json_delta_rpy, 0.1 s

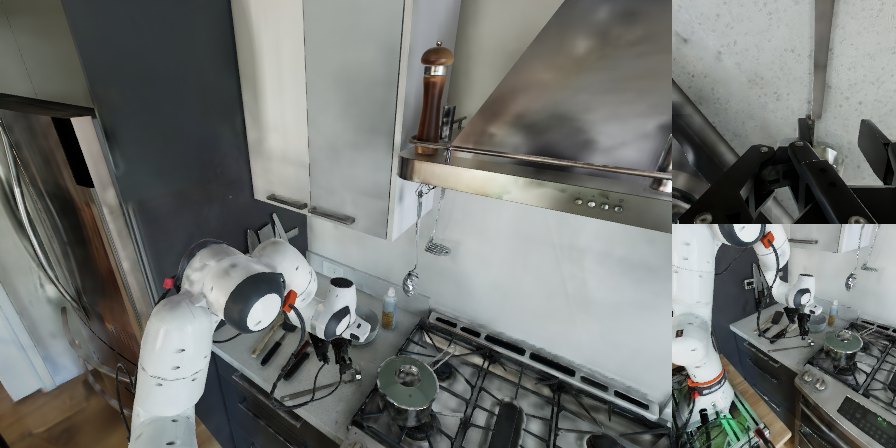R 523 13 79, -1 0 -100, 50 87 0, 42. Camera -64 -490 988, 67 60 -44, 66 -75 0

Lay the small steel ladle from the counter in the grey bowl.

{"arm": {"position": {"x": -1.2, "y": 0.5, "z": -3.0}, "rotation": {"roll": 0.0, "pitch": -0.1, "yaw": 0.3}, "grip": 0.34}}
